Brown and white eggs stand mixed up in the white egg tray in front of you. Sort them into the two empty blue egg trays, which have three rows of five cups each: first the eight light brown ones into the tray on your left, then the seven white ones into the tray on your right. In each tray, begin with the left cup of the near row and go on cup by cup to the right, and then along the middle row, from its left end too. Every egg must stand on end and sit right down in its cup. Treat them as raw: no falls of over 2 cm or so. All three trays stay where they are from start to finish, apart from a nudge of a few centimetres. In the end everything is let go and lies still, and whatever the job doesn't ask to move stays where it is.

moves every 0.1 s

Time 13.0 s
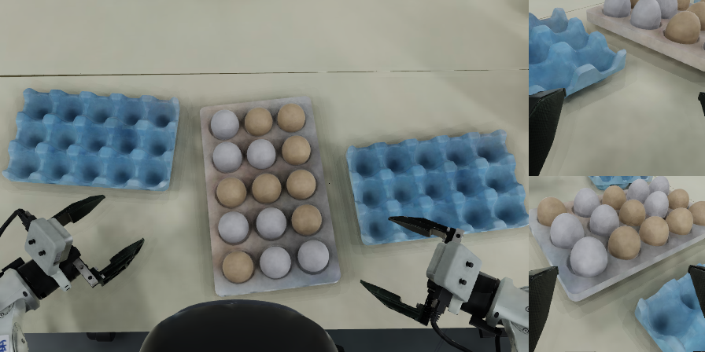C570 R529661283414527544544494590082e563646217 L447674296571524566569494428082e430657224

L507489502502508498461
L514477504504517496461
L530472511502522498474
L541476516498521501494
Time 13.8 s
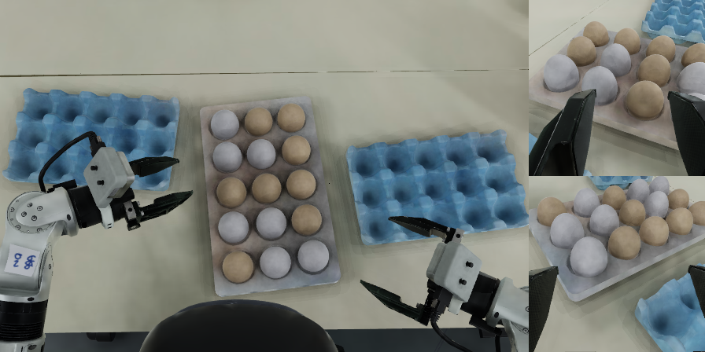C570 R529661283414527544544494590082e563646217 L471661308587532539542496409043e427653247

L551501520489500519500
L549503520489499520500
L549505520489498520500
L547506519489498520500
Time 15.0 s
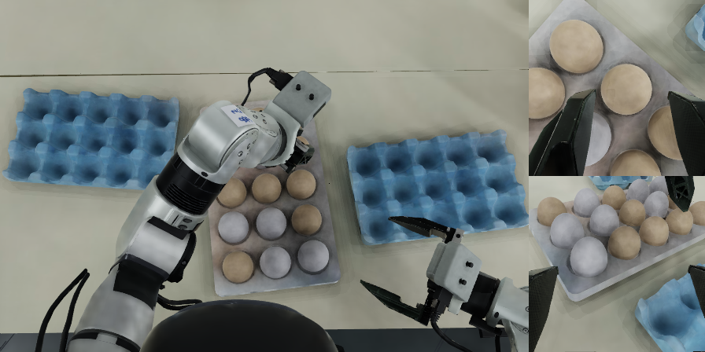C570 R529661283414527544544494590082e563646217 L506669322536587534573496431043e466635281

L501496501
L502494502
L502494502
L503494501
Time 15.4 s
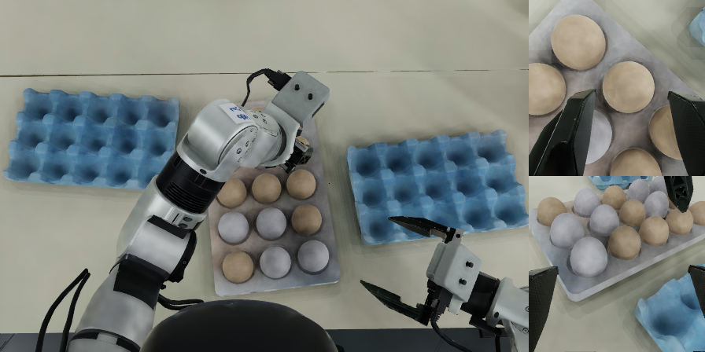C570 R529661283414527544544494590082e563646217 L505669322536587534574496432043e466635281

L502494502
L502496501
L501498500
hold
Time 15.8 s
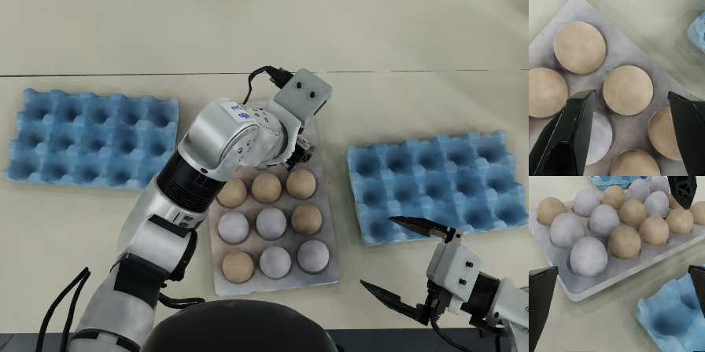C570 R529661283414527544544494590082e563646217 L506668322536587535573497432043e466634281

hold
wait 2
L501502501
L501504502
L501509502
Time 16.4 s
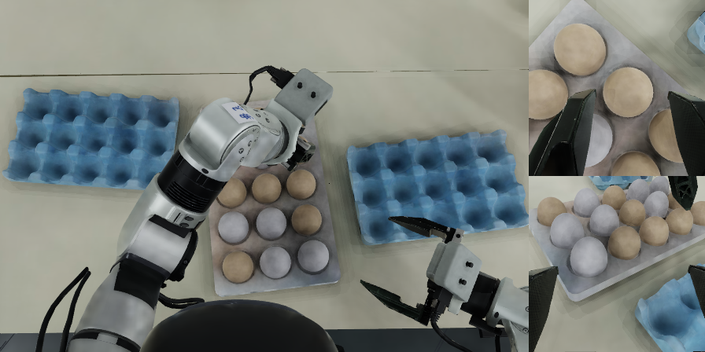C570 R529661283414527544544494590082e563646217 L506668322536586535573498432043e466634281

L500513501
L499517501
L498518501
L498515502
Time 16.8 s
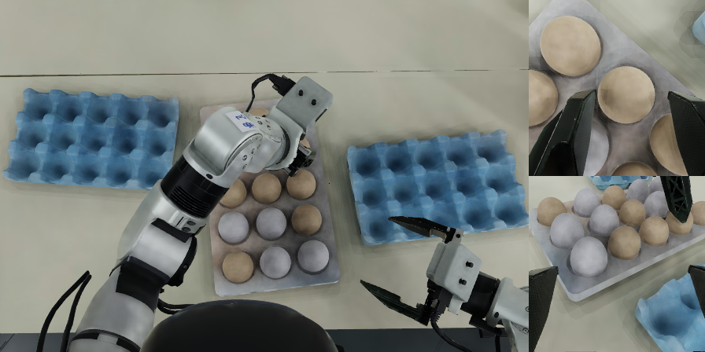C570 R529661283414527544544494590082e563646217 L507672322536586535573497432043e466637281

L498512503e494500501
L498508503e494497502
L500506500
L502503500
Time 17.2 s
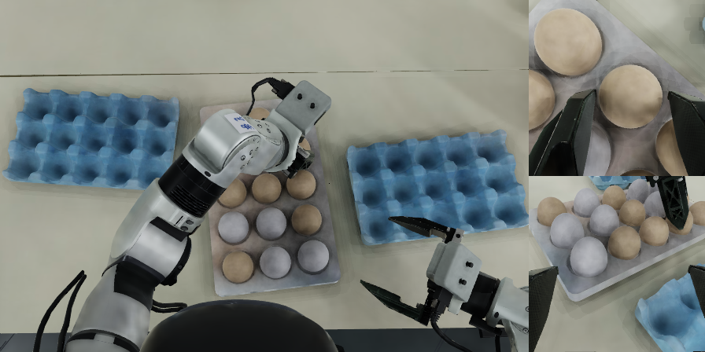C570 R529661283414527544544494590082e563646217 L507675323536586535573497432043e465637281

hold
L500501501500500500483
L500501501500500500483
L499501501500500500489
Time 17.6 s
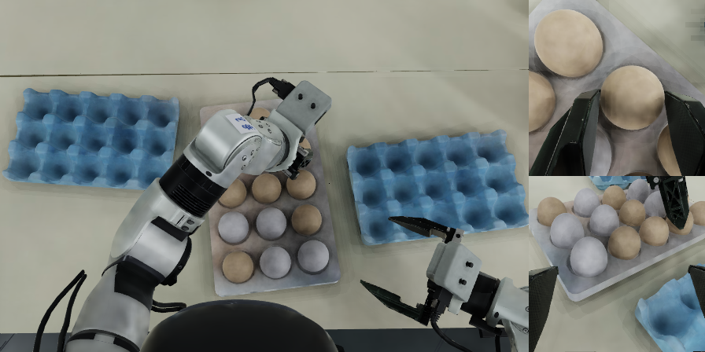C570 R529661283414527544544494590082e563646217 L507675323536586536573498432037e465636281

L499500501500500500489
L499500500500500500489
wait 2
L501493502
L503486504
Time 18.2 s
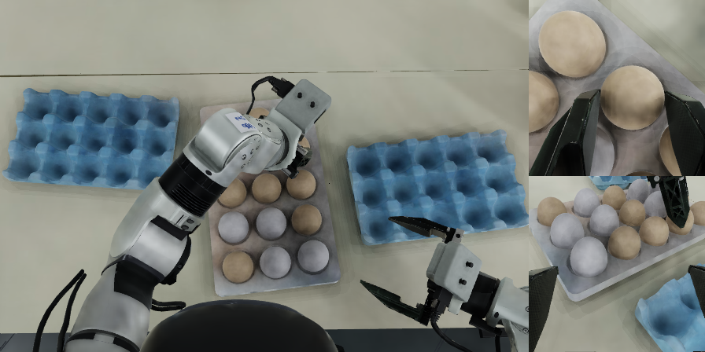C570 R529661283414527544544494590082e563646217 L506675323535586536573498432037e465636281

L503474504
L503467501
L493458498502507496490
L483453496505514493490
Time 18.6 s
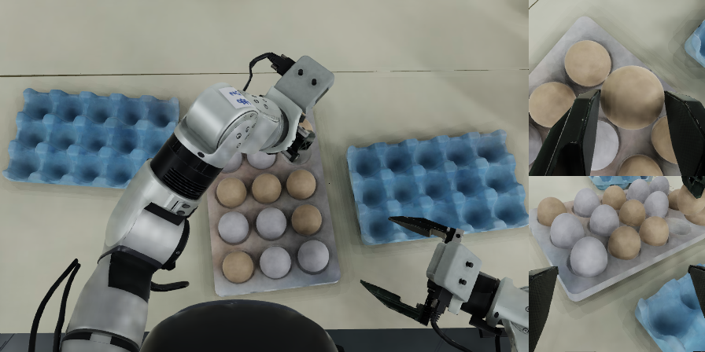C570 R529661283414527544544494590082e563646217 L504662325539585536571498430037e462628283

L460459493508517491490
L449469487507518491490e423485486
L441483486507515491490e421489473
L442493485505514490490
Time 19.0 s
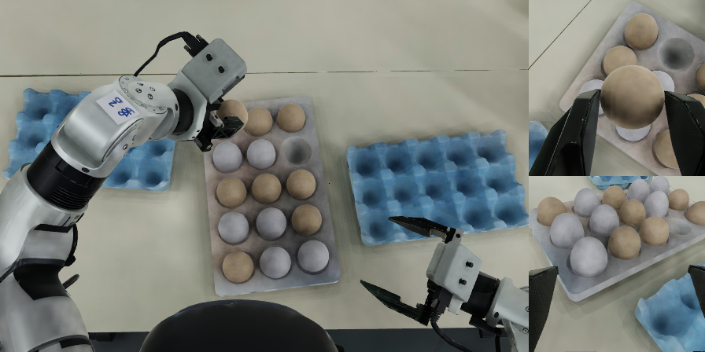C570 R529661283414527544544494590082e563646217 L484652325549579538562500422037e439623280

L444498487503508492490
L439496493503502496490
L437494496503497498490
L432495498503495499490
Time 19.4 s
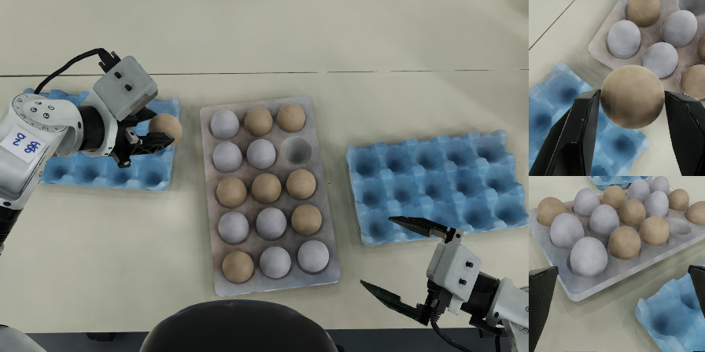C570 R529661283414527544544494590082e563646217 L459653320555575536559496419037e422621265

L430495499502494499490
L427495501503493499490
L426496500502492499490
L423497499502492500490
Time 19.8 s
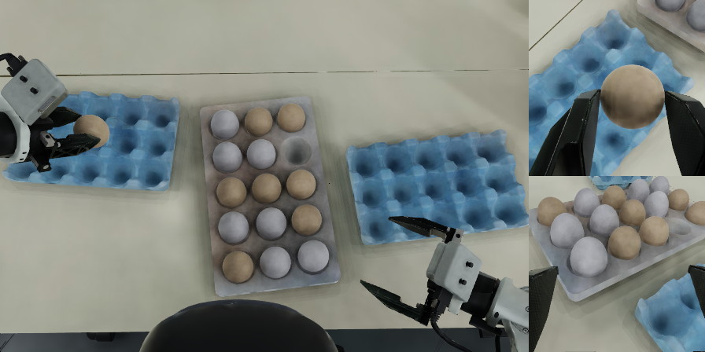C570 R529661283414527544544494590082e563646217 L436653320554574541564496424037e418619259

L421500497499486503490
L418506493496480505490
L437521493493477507490
L453535493491476507490
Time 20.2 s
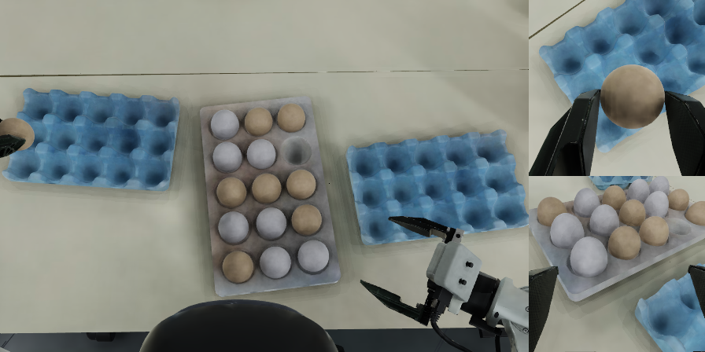C570 R529661283414527544544494590082e563646217 L414654320542577548577497437037e418619260

L474538496489476507490
L486533501489476507490
L494519501492484504490
L496510499496492502490
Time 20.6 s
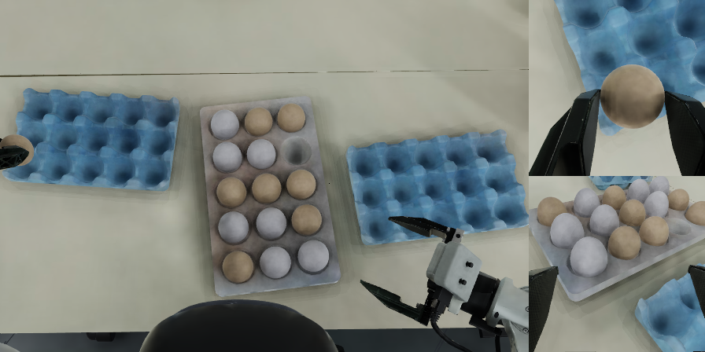C570 R529661283414527544544494590082e563646217 L410665319525586545590497457037e419622261

L494502498499496501490
L495501498
L495500498
L496500499
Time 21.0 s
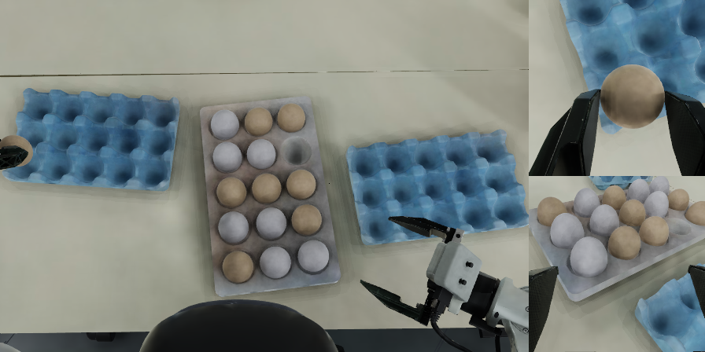C570 R529661283414527544544494590082e563646217 L409666319523586545591497459037e419622261

L496500499
L498500499
hold
hold
hold
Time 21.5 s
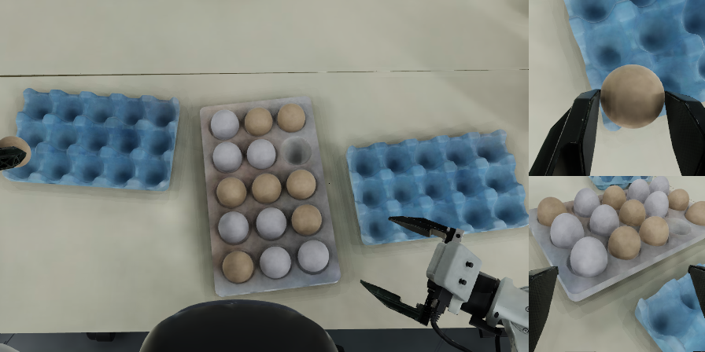C570 R529661283414527544544494590082e563646217 L409666319522586545591497460037e419622261

hold
L498505498
L496511496
L498518497
L500520501
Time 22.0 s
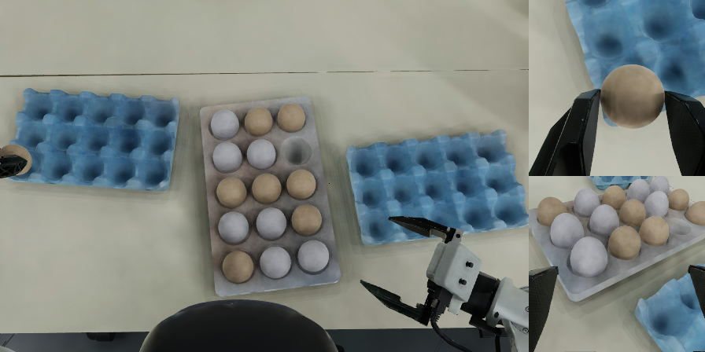C570 R529661283414527544544494590082e563646217 L408670317522587544592497460037e419623260

L501518503
L502514504
L500508503
L501505502
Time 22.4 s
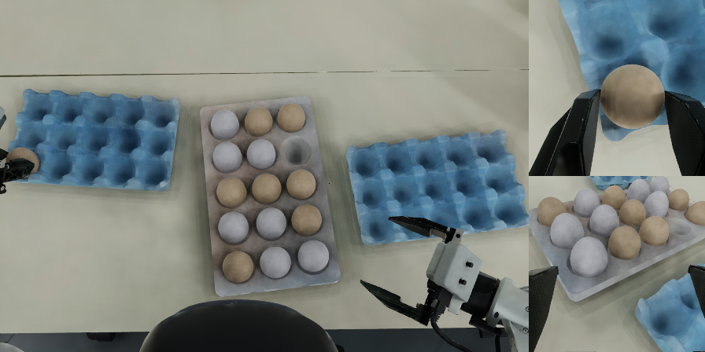C570 R529661283414527544544494590082e563646217 L408675318523586545591497460037e420626261

L500503501500501500514
L501502501500501500508
L501502500500501500505
hold
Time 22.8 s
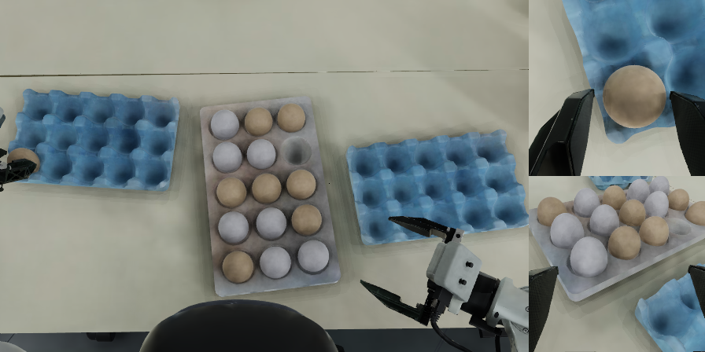C570 R529661283414527544544494590082e563646217 L408675319523586546592497460046e420626261

L502494501
L501486502
L500478502
L499475499
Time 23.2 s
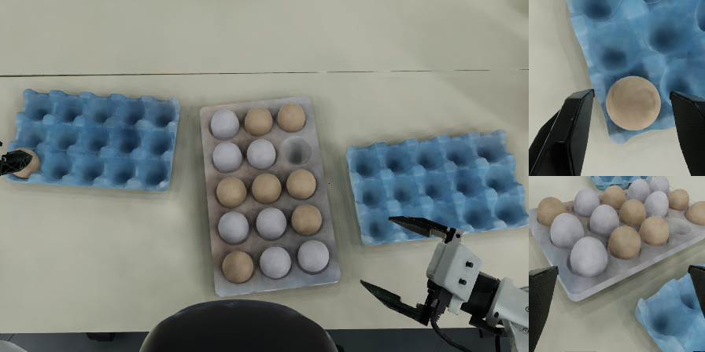C570 R529661283414527544544494590082e563646217 L408669320523585547592498460046e420624261

L507480493498503501500
L516487488498506501500
L540494479498514500500
L560496474498521499500
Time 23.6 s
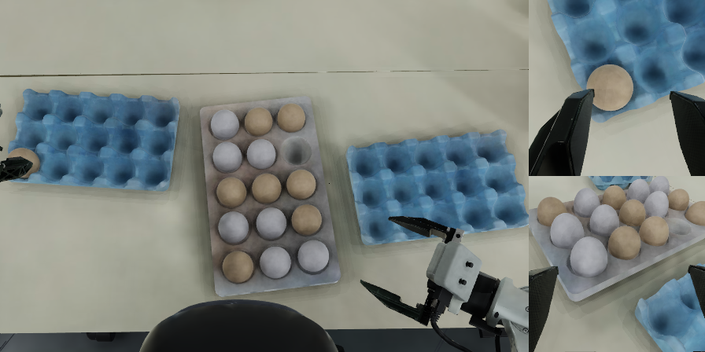C570 R529661283414527544544494590082e563646217 L413665314525587542588498452046e417620256

L574496471499526499500
L579497471500528499500
L577498469500527499500
L575498469499527499500
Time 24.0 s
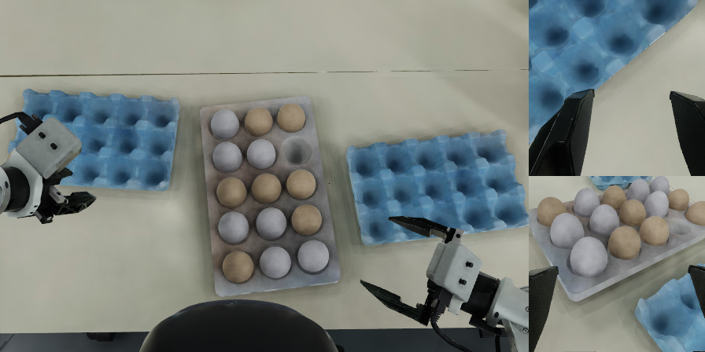C570 R529661283414527544544494590082e563646217 L437664304537588531568497427046e415616250

L573498468499527500500
L571499467499526501500
L570502465499526502500e507522525
L567505463498525502500e513527535
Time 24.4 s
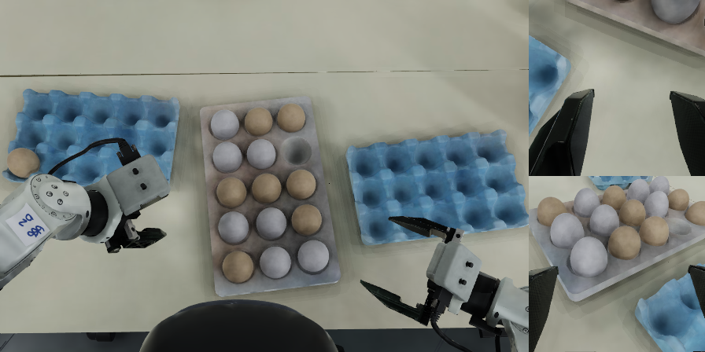C570 R529661283414527544544494590082e563646217 L462664293545588517541496409046e417620256

L564506465499525503500
L561506466500524504500
L546508473499519504500
L528509479497513504500e523503524
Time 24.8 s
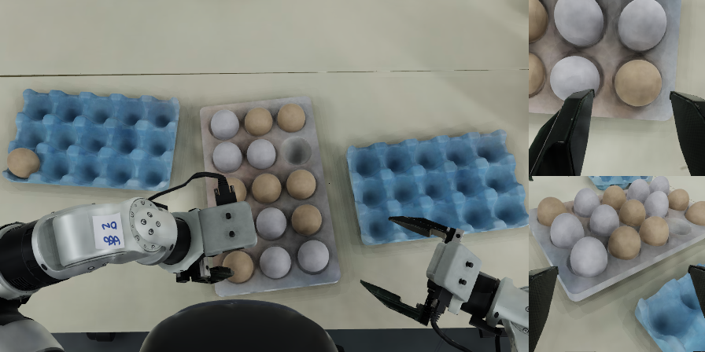C570 R529661283414527544544494590082e563646217 L482665283547588505516497401046e427628270

L509507491498505503500e508495509
L505504494
L502503496
L501501498
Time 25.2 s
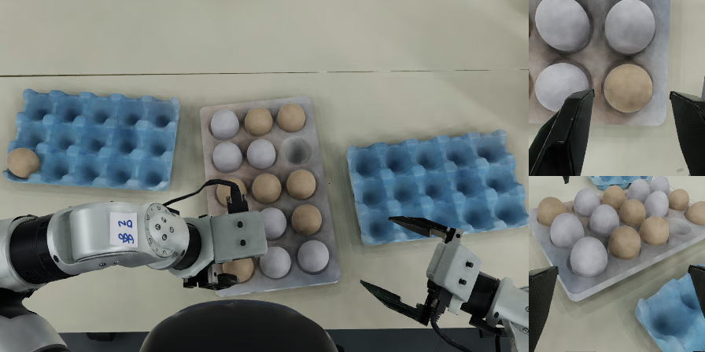C570 R529661283414527544544494590082e563646217 L484667281544590503512497401046e429627272

hold
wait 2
L502506498
L502511497
L502517498
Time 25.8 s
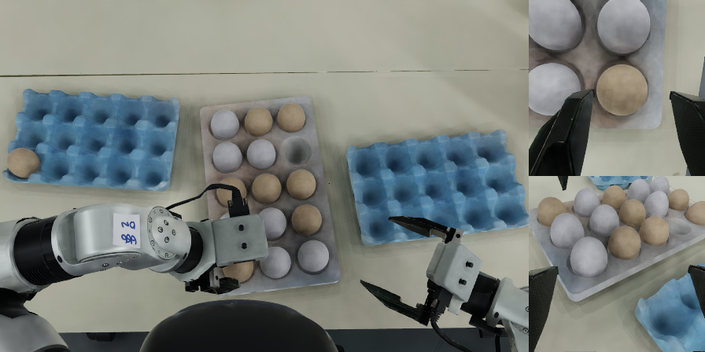C570 R529661283414527544544494590082e563646217 L484668280544590501512495401046e429628272

L501519501e497503496
L501517503e497500497
L501515503
L502509503
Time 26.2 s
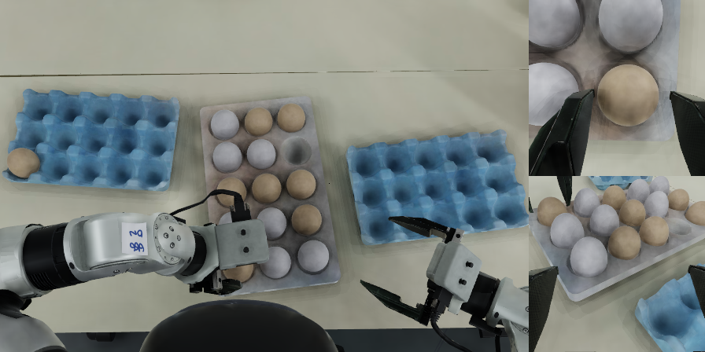C570 R529661283414527544544494590082e563646217 L484674281545590502512496401046e428629271

L501505503
L501501502
hold
L501500500501500500481
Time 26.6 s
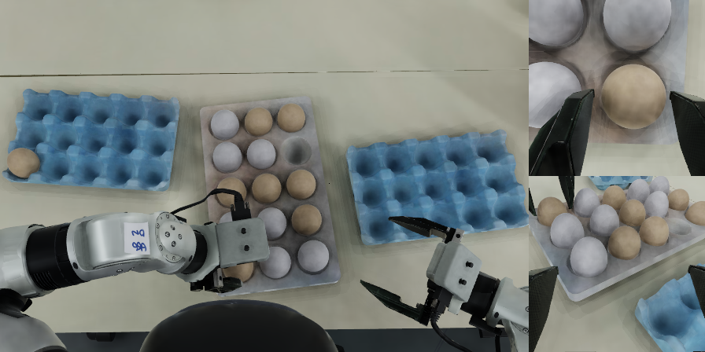C570 R529661283414527544544494590082e563646217 L484675282544590503513497401046e428630271

L500500500501500500481
L500500500501500500488
L500500500500501500489
L500500500500500500489
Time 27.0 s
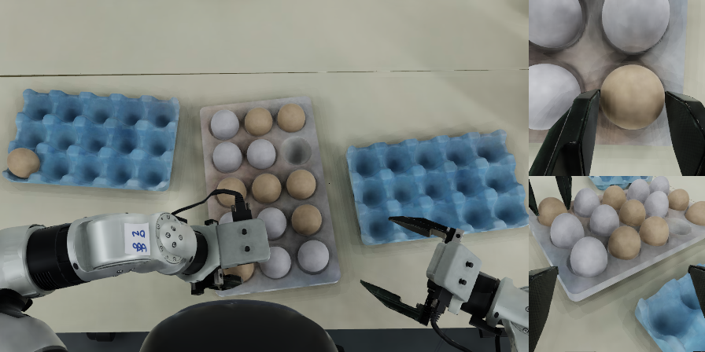C570 R529661283414527544544494590082e563646217 L485675282545590503512497401038e428630271

hold
hold
L501493502
L501486506
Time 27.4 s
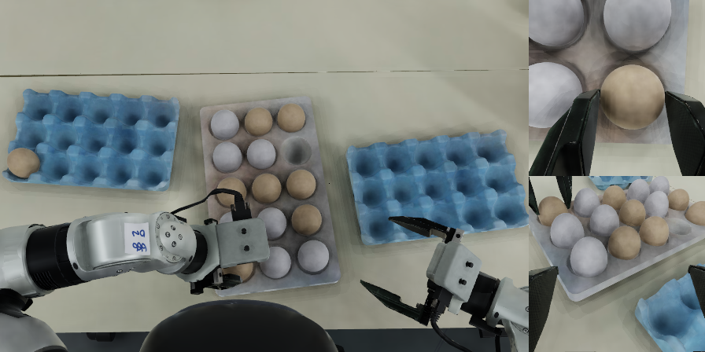C570 R529661283414527544544494590082e563646217 L484675282544590503512498401038e428629271

L502473506e502478506
L501465504e501472505
L492465502499498497490
L484470502498496494490
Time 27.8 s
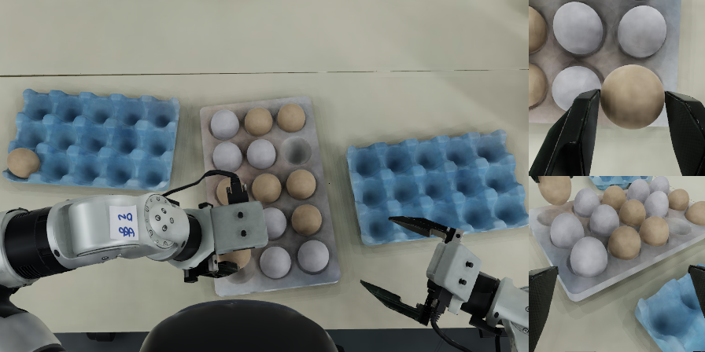C570 R529661283414527544544494590082e563646217 L483664284545589504514498401038e427621270

L464476515500491492490
L451481525502488491490
L438488535504485494490
L438490539505485495490
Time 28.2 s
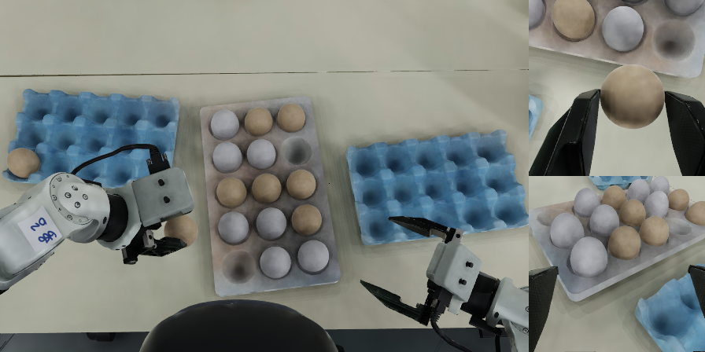C570 R529661283414527544544494590082e563646217 L467660290550586510529494404038e417616256

L437494541504485497490
L433496541503484499490
L430497541502483500490
L427498540502482501490
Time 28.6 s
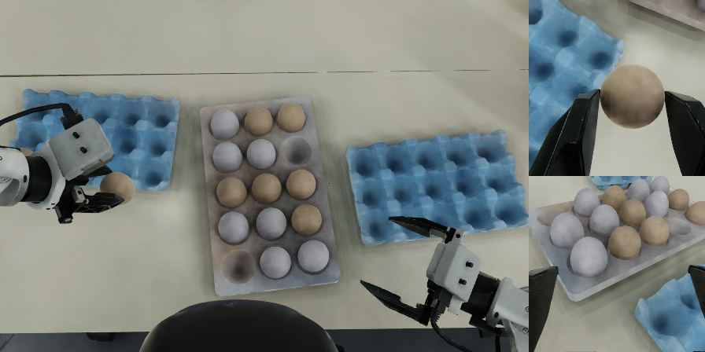C570 R529661283414527544544494590082e563646217 L447659303550584521546496411038e415615251

L426501538501482501490
L426503537500482502490
L440509528499485504490
L453517517497488506490
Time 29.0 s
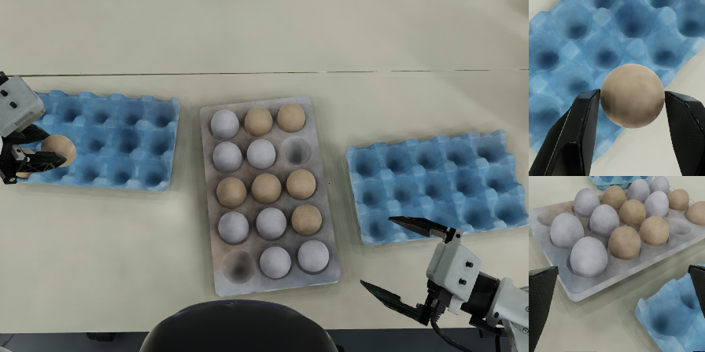C570 R529661283414527544544494590082e563646217 L424661317543585531563496422038e419620261

L472517505495494508490
L486514503495497508490
L493506500497499505490
L496502500498499502490
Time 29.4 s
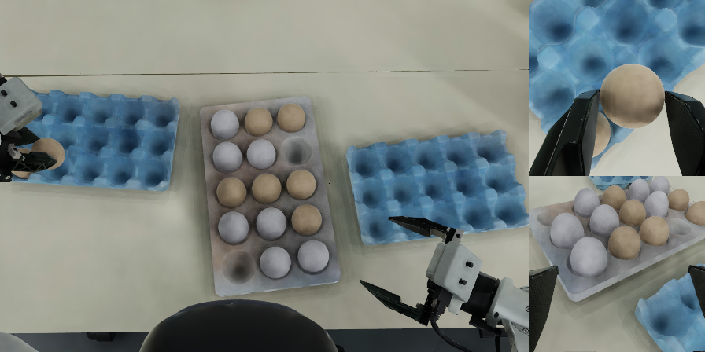C570 R529661283414527544544494590082e563646217 L420666318536589528565497424038e421622265

L496499500
L498498501
L498498501
L499498501
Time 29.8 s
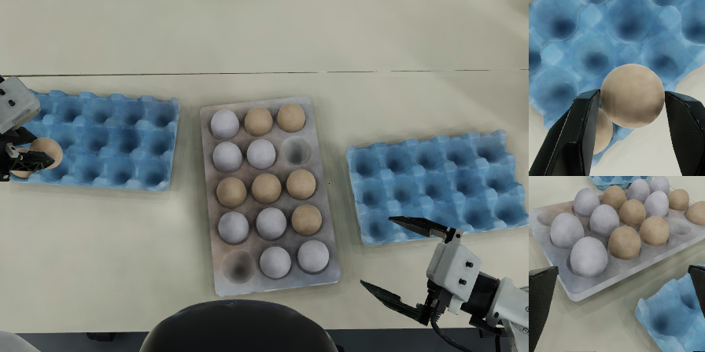C570 R529661283414527544544494590082e563646217 L419666318536589528566497425038e422622265

hold
hold
hold
L498505497
L497511494
